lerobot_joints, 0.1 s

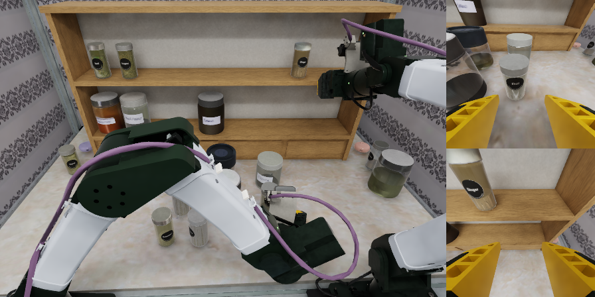R joints 0 68 60 -18 4 2, 388 -308 286, 90 -5 -44, -5 -100 1, 62. L joints -83 127 73 -3 -68 -57, 183 -129 56, 94 -14 -32, -14 -99 3, 67. Camera -229 12 530, 82 -3 -57, -4 -100 0
{"right_j1.pos": 0.4, "right_j2.pos": 67.9, "right_j3.pos": 60.1, "right_j4.pos": -18.2, "right_j5.pos": 3.9, "right_j6.pos": 1.6, "right_grip.pos": 66, "left_j1.pos": -83.4, "left_j2.pos": 126.5, "left_j3.pos": 73.3, "left_j4.pos": -2.8, "left_j5.pos": -68.3, "left_j6.pos": -56.6, "left_grip.pos": 72}

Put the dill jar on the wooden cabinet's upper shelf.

{"right_j1.pos": 0.4, "right_j2.pos": 67.9, "right_j3.pos": 60.1, "right_j4.pos": -18.2, "right_j5.pos": 3.9, "right_j6.pos": 1.6, "right_grip.pos": 67, "left_j1.pos": -79.8, "left_j2.pos": 128.5, "left_j3.pos": 70.5, "left_j4.pos": 14.2, "left_j5.pos": -66.9, "left_j6.pos": -43.8, "left_grip.pos": 72}
